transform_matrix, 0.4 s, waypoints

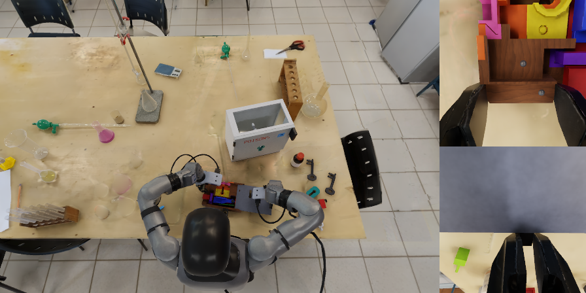R 219 -254 33, -3 -21 -98, 99 -15 0, 10. L 287 41 36, -5 -27 -96, -99 16 0, 53. Camera -12 -25 1024, 44 1 -90, 0 -100 -1
right matrix: 0.145 0.989 -0.030 0.219 0.967 -0.148 -0.209 -0.254 -0.211 0.001 -0.977 0.033; gripper: 0.010
left matrix: -0.158 -0.986 -0.047 0.287 -0.950 0.165 -0.266 0.041 0.270 0.002 -0.963 0.036; gripper: 0.053

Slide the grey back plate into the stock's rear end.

right matrix: 0.146 0.989 -0.028 0.222 0.969 -0.149 -0.198 -0.242 -0.200 0.002 -0.980 0.033; gripper: 0.000
left matrix: -0.158 -0.986 -0.047 0.287 -0.950 0.165 -0.266 0.042 0.270 0.002 -0.963 0.036; gripper: 0.040
